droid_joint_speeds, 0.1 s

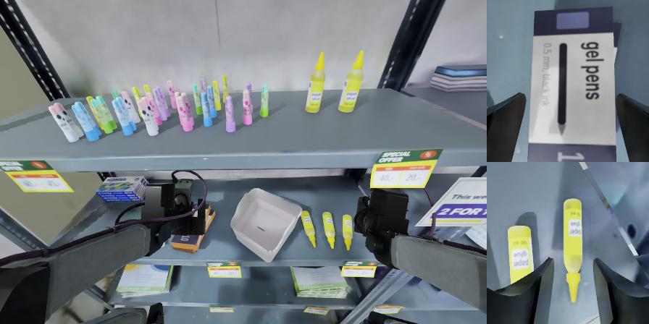R joints -12 66 19 16 17 0, 293 -342 70, 74 -46 -49, -45 -88 15, 39. L joints 1 63 22 2 5 2, 292 222 56, 77 -7 -63, -6 -100 3, 87. Camera -84 10 557, 82 7 -57, 6 -100 -3

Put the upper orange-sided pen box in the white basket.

[0.05, 0.00, 0.01, -0.02, 0.13, 0.08, 0.56, -0.03, 0.09, 0.01, 0.03, 0.00, 0.00, 0.00]
